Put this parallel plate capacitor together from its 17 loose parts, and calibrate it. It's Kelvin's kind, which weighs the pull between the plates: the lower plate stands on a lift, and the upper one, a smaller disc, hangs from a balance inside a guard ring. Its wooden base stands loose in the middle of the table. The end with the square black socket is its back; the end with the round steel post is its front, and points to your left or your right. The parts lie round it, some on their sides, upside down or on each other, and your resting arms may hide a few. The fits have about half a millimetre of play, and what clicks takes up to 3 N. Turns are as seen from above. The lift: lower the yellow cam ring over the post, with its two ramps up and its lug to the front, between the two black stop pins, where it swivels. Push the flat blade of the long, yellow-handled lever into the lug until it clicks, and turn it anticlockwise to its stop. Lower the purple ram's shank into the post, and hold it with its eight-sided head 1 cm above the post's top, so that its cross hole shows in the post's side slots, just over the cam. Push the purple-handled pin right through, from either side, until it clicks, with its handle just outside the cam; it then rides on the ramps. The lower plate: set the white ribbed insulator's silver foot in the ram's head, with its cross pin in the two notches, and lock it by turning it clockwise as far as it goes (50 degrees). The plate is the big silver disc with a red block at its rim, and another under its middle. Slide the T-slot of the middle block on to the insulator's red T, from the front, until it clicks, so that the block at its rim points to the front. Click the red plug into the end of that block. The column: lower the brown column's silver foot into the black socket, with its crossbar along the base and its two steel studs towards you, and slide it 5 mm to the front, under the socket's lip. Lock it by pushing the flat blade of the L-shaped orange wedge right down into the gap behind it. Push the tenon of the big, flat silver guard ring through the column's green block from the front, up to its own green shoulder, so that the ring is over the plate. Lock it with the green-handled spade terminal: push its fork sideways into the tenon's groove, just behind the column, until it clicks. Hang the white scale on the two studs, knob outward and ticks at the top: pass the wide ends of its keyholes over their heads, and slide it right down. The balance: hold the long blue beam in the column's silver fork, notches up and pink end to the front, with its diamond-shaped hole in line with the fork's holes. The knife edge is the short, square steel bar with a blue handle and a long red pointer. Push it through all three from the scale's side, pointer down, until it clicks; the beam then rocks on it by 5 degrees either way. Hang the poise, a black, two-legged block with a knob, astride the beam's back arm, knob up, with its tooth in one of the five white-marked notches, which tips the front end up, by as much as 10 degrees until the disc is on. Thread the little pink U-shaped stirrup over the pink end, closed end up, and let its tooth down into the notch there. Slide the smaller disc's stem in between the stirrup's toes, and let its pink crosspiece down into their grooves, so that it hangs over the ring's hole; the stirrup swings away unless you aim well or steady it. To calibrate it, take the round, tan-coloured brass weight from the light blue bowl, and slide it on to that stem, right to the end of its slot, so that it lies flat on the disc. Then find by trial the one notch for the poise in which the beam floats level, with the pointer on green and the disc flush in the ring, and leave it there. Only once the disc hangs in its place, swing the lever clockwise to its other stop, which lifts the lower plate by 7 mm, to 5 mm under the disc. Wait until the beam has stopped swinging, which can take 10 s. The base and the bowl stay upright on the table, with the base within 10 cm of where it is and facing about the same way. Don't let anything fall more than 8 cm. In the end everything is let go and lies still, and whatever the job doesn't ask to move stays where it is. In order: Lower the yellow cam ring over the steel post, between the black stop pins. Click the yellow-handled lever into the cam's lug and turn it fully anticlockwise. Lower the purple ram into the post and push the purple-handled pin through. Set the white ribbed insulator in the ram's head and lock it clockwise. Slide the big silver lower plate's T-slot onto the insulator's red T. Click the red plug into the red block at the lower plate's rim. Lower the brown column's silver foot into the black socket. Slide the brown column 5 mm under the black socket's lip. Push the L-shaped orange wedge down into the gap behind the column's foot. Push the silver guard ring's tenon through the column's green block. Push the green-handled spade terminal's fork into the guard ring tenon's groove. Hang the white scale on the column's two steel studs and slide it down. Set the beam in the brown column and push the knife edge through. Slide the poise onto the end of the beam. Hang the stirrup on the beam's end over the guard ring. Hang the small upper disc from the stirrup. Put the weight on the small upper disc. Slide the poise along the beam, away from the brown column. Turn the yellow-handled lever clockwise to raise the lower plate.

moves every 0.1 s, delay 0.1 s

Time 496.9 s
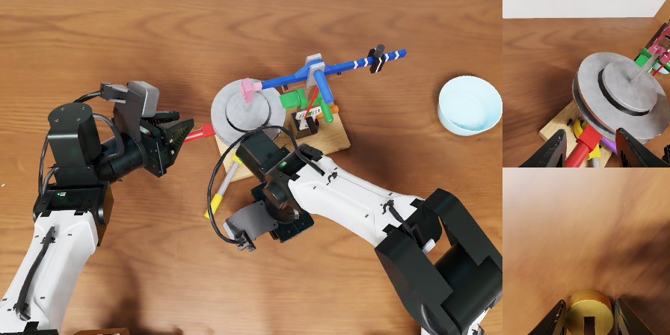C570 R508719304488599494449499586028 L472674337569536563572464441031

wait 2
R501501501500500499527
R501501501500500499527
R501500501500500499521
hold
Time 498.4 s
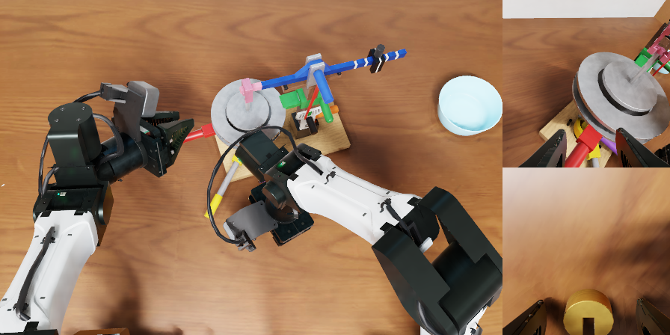C570 R508719305488599494449499586053 L472674337569536563572464441031

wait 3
R501498501
R502496502
R502491502500501501500 L501489497509498503500
R502486502 L501478493518497507500
R504475502501505503500 L505481479526497510505
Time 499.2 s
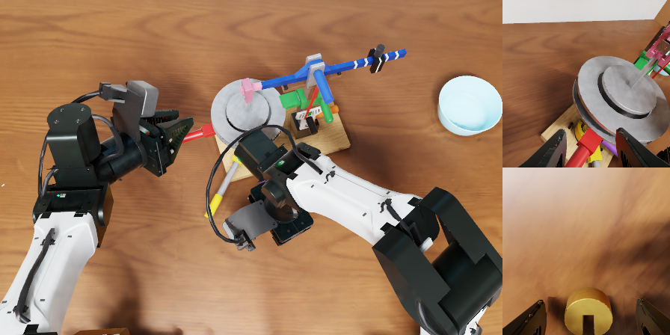C570 R508718304490599493449501586053 L472670337567531567574471440031

R505465503502509505500 L511491469529497512505
R512453506503521509500 L521523458522501512508
R520449508502532511500 L526545454514503512506
R534451505501545514500 L529565455502507511508
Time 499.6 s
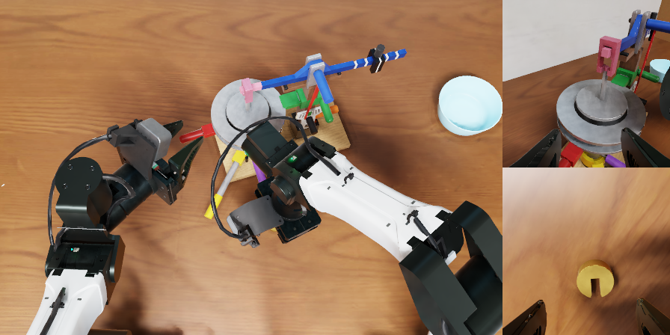C570 R511706306484599499461495592053 L479670323568515572573498432040

R545458498498553514500 L531570459496509511506
R552465497496558515500 L529568466492510512508
R553468500497561516500 L527568468488509513506
R556473502498563517500 L522561472488508514508
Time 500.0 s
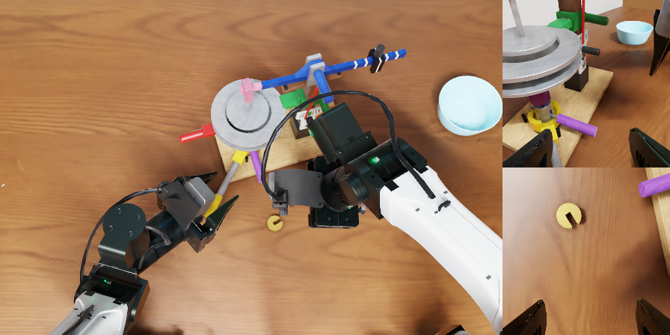C570 R530690309473595518525488596053 L492693309576529558561500421051

R557476503500563517500 L519556474489508514506
R560479505502564516500 L515548478492507513500
R561480507503564516500 L512542480493506513500
R566483506505564514500 L507532483495504510500
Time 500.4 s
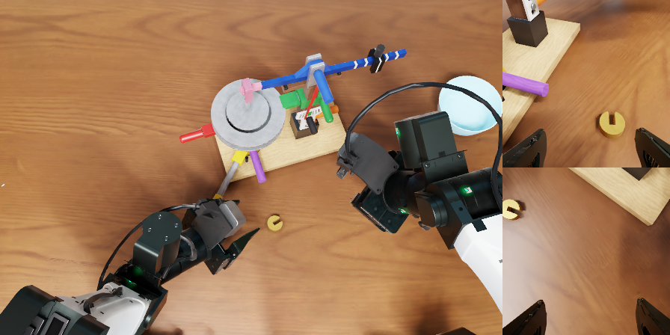C570 R546681311476589538574491567053 L497705302577543548553499416055

R569484505506564512500 L505523488497503507500
R564487501506557510500 L502515493498501505500
R559489499506551509500 L499510494498501504500
R544494497504537506500 L499506496
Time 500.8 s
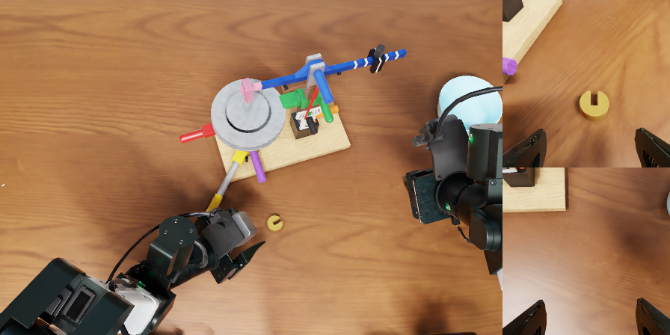C570 R566674313495583555599497513053 L499710300576548544551498414055

R532498496503526504500 L499504497
R519501497502515502500 L500503498
R512502497501510501500 L500503498
R507503497501506501500 L500503498
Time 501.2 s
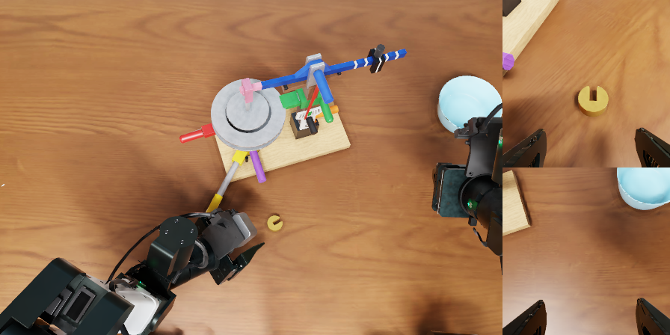C570 R572672313503582557600500495053 L499710300576549544551499414055

R506504498501505501500 L500502498
R506504498501504500500 L499502499
R506504497501504500500 L499502499
R504504497500503500500 L499502499
